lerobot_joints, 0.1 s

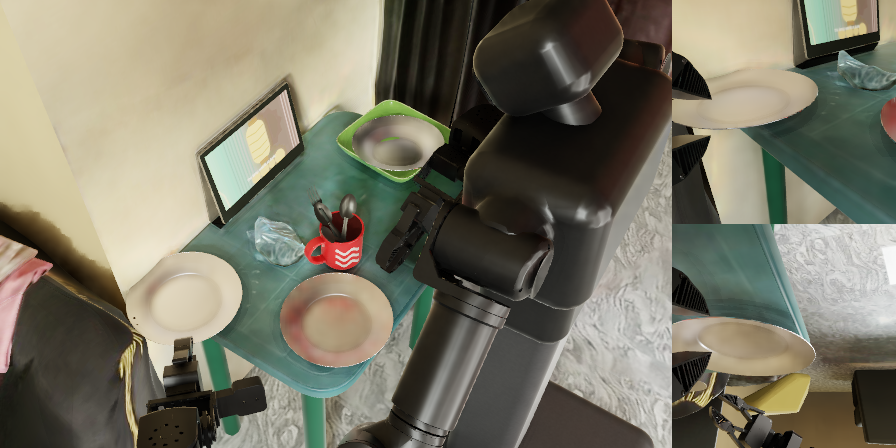R joints 6 -31 22 -117 64 -50 33, 248 41 56, 12 88 -47, 7 46 88, 29. L joints 0 52 14 -67 -62 -70 -3, 429 400 54, 63 -62 -47, -33 33 -88, 29. Camera -160 805 1138, 37 -55 -75, -83 -56 0
{"right_j1.pos": 6.0, "right_j2.pos": -31.0, "right_j3.pos": 22.3, "right_j4.pos": -116.7, "right_j5.pos": 63.7, "right_j6.pos": -50.1, "right_j7.pos": 32.6, "right_grip.pos": 31, "left_j1.pos": 0.1, "left_j2.pos": 52.2, "left_j3.pos": 14.3, "left_j4.pos": -67.0, "left_j5.pos": -62.2, "left_j6.pos": -69.8, "left_j7.pos": -2.6, "left_grip.pos": 31}

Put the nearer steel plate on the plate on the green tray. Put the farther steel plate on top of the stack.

{"right_j1.pos": 5.1, "right_j2.pos": -29.8, "right_j3.pos": 23.4, "right_j4.pos": -114.5, "right_j5.pos": 66.0, "right_j6.pos": -50.4, "right_j7.pos": 31.0, "right_grip.pos": 30, "left_j1.pos": -1.9, "left_j2.pos": 51.4, "left_j3.pos": 12.4, "left_j4.pos": -65.7, "left_j5.pos": -65.0, "left_j6.pos": -69.2, "left_j7.pos": -0.7, "left_grip.pos": 30}
